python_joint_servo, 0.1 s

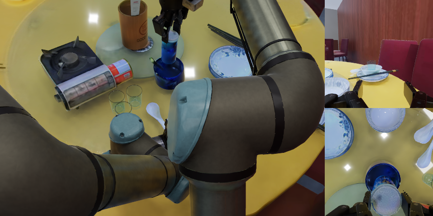R joints 95 -49 48 -90 -90 -43, 757 -44 228, 0 0 -100, -76 65 0, 50. L joints 46 -66 120 -48 -246 3, 474 -175 126, 36 -93 -9, -93 -37 0, 68. Camera -5 1 881, 60 -2 -80, -1 -100 2
right.servo_j([1.663, -0.857, 0.846, -1.576, -1.575, -0.752])
right.gripper.move(0.050)
left.servo_j([0.800, -1.159, 2.093, -0.840, -4.296, 0.054])
left.gripper.move(0.068)

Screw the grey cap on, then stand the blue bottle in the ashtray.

right.servo_j([1.663, -0.853, 0.880, -1.613, -1.575, -0.752])
right.gripper.move(0.010)
